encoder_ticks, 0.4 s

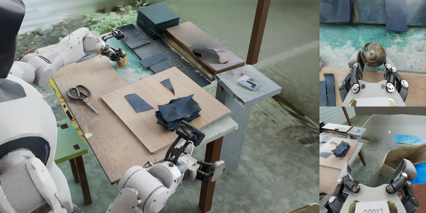R joints -79 -58 119 -130 -36 -9 78, 461 -341 291, 93 26 -27, 27 -96 1, 126. L joints 48 -58 -97 -38 71 -26 -44, 617 583 25, 71 6 -70, 9 -100 0, 56. Camera 25 -836 1035, 38 65 -66, 86 -50 0
1152,1384,3405,568,1640,1947,2936,126,2592,1389,939,1615,2861,1749,1544,56

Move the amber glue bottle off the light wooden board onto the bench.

1152,1384,3405,568,1640,1947,2936,126,2592,1387,942,1626,2864,1749,1554,96
